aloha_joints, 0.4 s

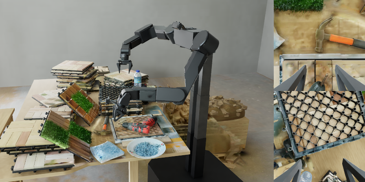R joints -54 80 75 -96 -63 42 39, 342 -378 249, 19 37 -91, 88 -47 0, 72. L joints 35 -10 -39 66 27 22 -64, 561 116 107, 44 -5 -89, -14 -99 -2, 49. Camera 984 1687 878, -32 -88 -34, -94 34 0
[0.608, -0.172, -0.676, 1.160, 0.463, 0.378, -1.119, 0.49, -0.941, 1.400, 1.304, -1.681, -1.103, 0.734, 0.674, 0.72]

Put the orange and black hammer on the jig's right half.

[0.678, -0.142, -0.674, 1.021, 0.503, 0.285, -1.097, 0.50, -0.941, 1.400, 1.304, -1.681, -1.103, 0.734, 0.674, 0.72]
